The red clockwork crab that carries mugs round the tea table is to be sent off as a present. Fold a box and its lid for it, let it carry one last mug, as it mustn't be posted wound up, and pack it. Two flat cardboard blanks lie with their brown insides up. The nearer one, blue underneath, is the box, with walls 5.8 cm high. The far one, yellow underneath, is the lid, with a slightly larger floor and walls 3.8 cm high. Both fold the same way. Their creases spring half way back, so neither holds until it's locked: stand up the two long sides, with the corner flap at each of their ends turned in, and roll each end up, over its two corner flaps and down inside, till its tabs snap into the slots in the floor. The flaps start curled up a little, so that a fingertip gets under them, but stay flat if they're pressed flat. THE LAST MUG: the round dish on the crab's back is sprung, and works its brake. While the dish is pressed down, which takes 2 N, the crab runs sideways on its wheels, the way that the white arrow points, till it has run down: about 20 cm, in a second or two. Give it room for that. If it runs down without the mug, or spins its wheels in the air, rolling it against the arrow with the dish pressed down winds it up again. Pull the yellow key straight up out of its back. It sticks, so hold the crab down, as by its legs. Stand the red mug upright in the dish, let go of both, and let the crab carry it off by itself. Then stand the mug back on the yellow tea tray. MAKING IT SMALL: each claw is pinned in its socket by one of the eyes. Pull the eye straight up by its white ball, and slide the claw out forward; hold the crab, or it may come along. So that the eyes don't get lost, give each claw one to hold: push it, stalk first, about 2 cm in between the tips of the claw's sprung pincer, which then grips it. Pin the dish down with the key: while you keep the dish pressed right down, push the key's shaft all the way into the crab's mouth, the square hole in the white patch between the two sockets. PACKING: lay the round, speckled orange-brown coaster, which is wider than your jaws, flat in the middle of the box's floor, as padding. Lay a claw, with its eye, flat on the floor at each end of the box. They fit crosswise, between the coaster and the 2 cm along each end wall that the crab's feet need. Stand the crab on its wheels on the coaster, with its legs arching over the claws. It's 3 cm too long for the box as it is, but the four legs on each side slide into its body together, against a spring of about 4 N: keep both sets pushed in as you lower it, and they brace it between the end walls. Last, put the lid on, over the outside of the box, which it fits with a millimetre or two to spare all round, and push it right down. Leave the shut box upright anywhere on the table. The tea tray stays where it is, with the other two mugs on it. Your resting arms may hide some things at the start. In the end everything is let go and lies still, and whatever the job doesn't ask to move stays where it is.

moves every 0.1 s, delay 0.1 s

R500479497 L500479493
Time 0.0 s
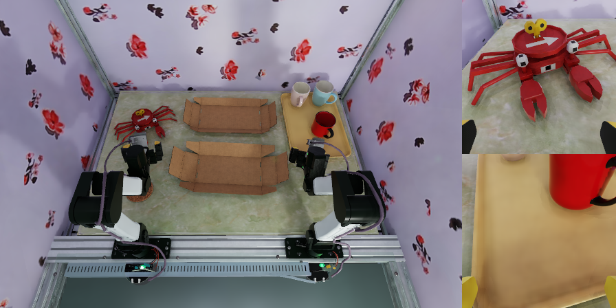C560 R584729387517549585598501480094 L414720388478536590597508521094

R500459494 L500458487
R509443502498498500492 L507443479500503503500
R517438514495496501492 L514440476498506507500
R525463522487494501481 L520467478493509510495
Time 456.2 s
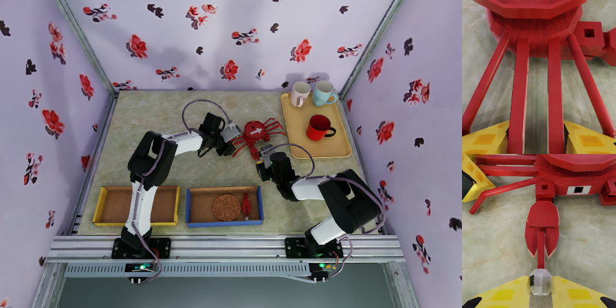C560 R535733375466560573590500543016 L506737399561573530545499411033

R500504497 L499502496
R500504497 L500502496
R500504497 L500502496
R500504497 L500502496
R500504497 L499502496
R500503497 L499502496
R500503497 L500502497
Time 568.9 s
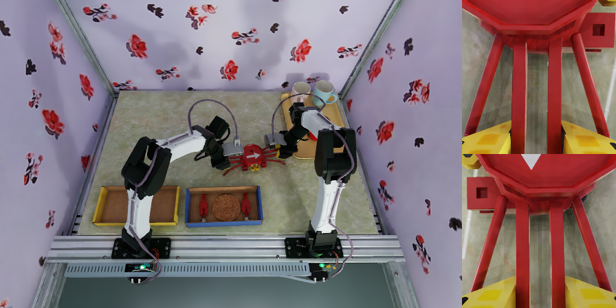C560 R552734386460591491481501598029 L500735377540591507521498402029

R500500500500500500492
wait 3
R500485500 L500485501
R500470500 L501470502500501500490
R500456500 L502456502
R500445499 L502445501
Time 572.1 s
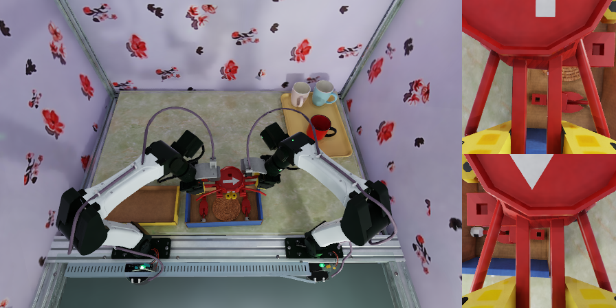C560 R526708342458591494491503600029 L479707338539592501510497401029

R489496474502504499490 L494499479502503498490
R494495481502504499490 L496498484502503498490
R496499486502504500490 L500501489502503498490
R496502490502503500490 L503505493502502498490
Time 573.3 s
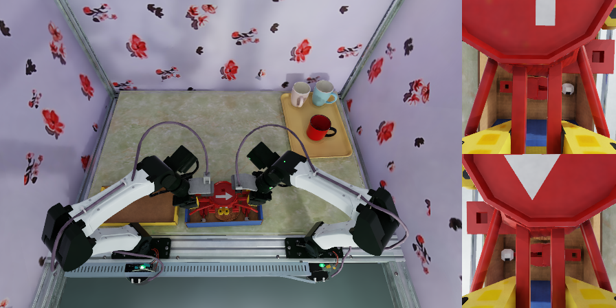C560 R519712329459591493495505600029 L475711327539592498507495400029

R501495503505502500490 L507499504505501497490
R501495504505502500490 L507498505505501497490
R501495504505502500490 L507498505505501497490
R501494504505502501490 L507498505504501497490
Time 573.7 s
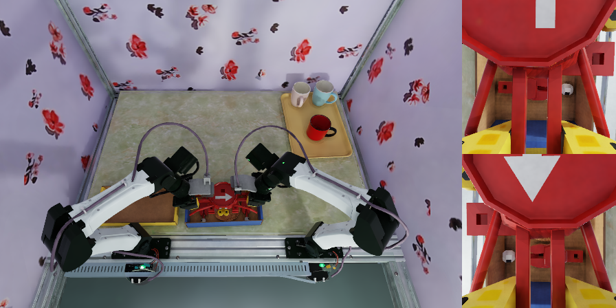C560 R519713328460591493495505600029 L475711327539592498507495400029

R501494504505502501490 L507498505504501497490
R501494504505502501490 L507497505504501497490
R501494504505502501490 L507497505504501497490
R501494504505502501490 L507497505504501497490
R500495504505502501490 L507498505504501497490
R499495504504501501490 L506498504504500497490
R498496504503500501490 L505498503503500498490
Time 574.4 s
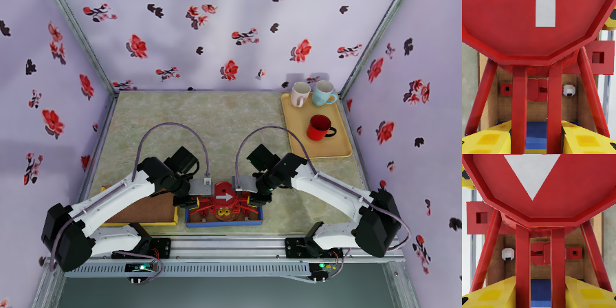C560 R520712328460592495496503600029 L475711327539592499505497400029

R497496503 L504498502502499498490
R497497503 L505499502
R497497503 L505499502
R497497503 L504498502
R497497504 L504498502
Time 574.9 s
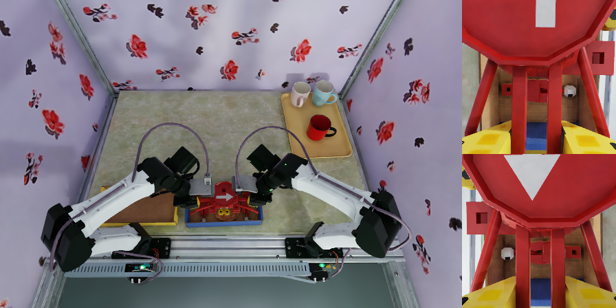C560 R520712328460592496496503600029 L476711327539592500505497400029

R497496504 L504498502
R497497503 L504499502
R497497503 L504498502
R497497503 L504499502
R497497504 L504499502
R497497504 L504499502
R496503504 L505504503
R495509505 L507510504
R494514505 L506516504
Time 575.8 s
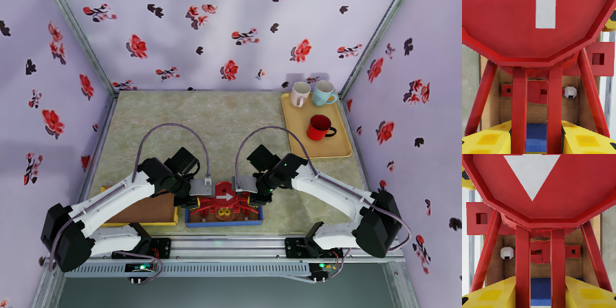C560 R520713328461592496496502600029 L476712327540592500505498400029

R494517505 L505518504
R493518505 L505519504
R492519505 L504519504
R492520505 L505520505
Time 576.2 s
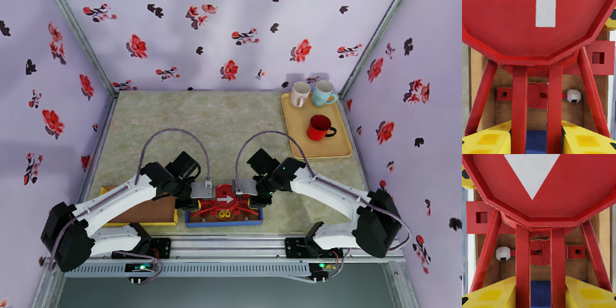C560 R521718328461592497496502600029 L476718327540592501505498400029

R491520506 L505521505
R492520506 L506521505
R492520505 L506521505
R493519505 L505519505
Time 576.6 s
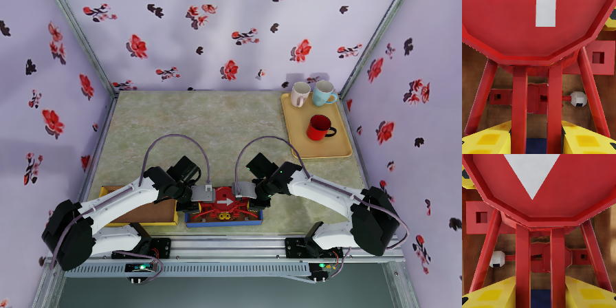C560 R521724328461592497496502600029 L476723327540592501505498400029

R492517505 L505517505
R493514505 L505514505
R493510505 L505510505
R493509505 L505509505
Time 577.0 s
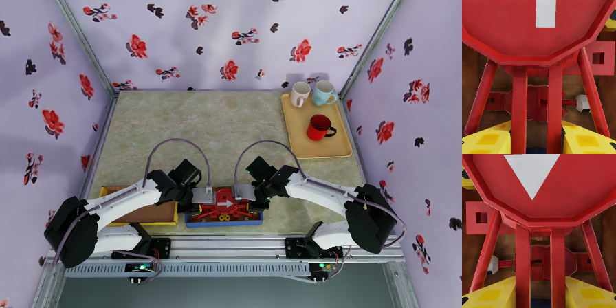C560 R521728328461592497496502600029 L476728327540592501505499400029

R493509505 L505510504
R493511505 L505511504
R493511504 L505512504
R494508504 L505509504
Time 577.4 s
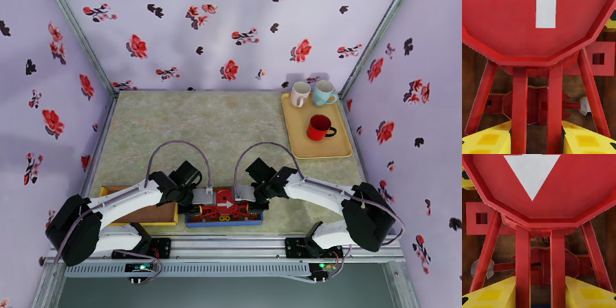C560 R520731328461592497496501600029 L476730327540592501505499400029

R494505504 L505506504
R494503504 L504504504
R494502504 L504503503
R493502503 L503503503
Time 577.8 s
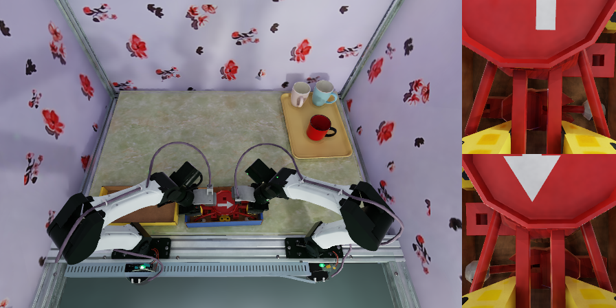C560 R521732329461592498496501600029 L476732328540592501505499400029

R493502503 L502502502
R493502503 L502502502
R493502503 L502502502
R493502503 L502502502
R493502503 L502502501
R494501502 L502502501
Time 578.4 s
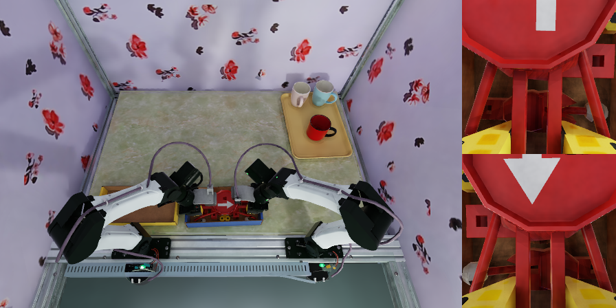C560 R520732329461592498496501600029 L477732328540592502505500400029

R496500501 L503501500
R497499500 L503501500
R497499500 L503501500
R497499501 L503501500
R497499501 L503501500
R497499500 L503501500
R497499500 L503501500
R497499501 L503501500
R497499500 L503501500
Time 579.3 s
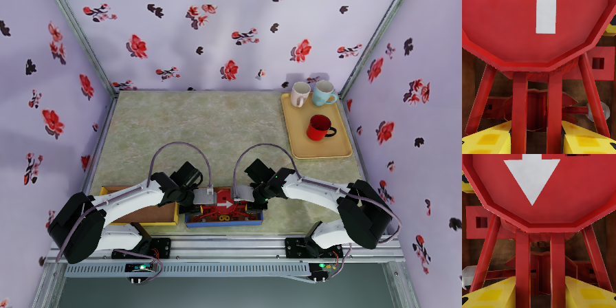C560 R520733329461592498496500600029 L476732328540592502506500400029

R497499500 L502501500
R497499501
R497499501
R497499500
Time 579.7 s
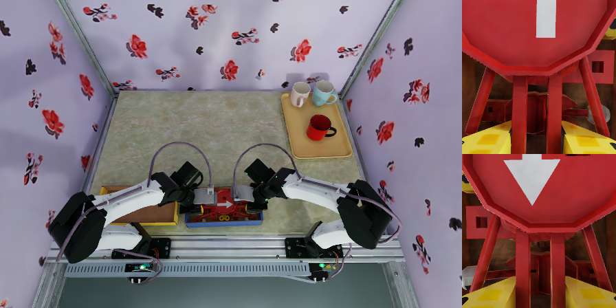C560 R520733329461592498496501600029 L477732328541591502506500400029

R498500500
R498501500 L500503499
R498502500 L500504499
R498503500 L499505499
R498503499 L499505499
R498503500 L499505499
R501503500 L497505498
R503503500 L495504498
R505503500 L492504498
R507503499 L490504498
R507503499 L491504497
R506502499 L491504497
R503502510 L490504508
R502502521500500501490 L489504519499501501490
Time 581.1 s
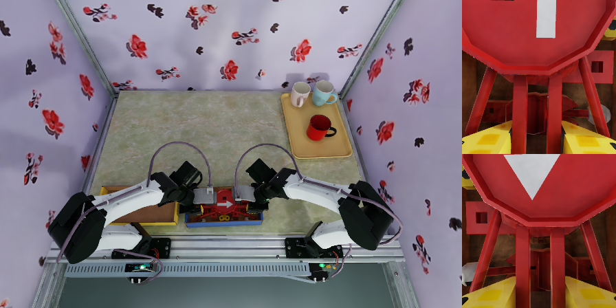C560 R521733329460592498497501600029 L477732329542591502505499400029

R501502531 L489504530
R500502537 L490504537500502503490
R500502539 L489504538501502504490
R500502537501500499490 L488504537500501505490
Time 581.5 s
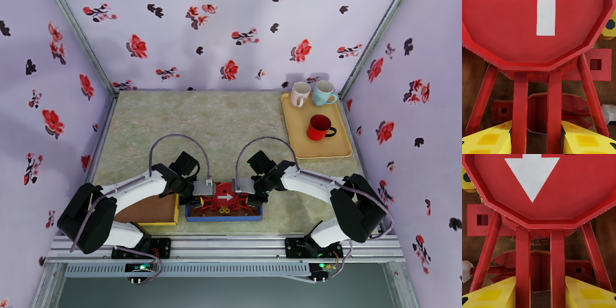C560 R520733339459591498498501600029 L477732339546589500504498400029

R501501536 L486504535500501505490
R502501535500500499490 L485503535500502506490
R503501535 L484503535500502506490
R502501534499500498490 L484503534499502507490
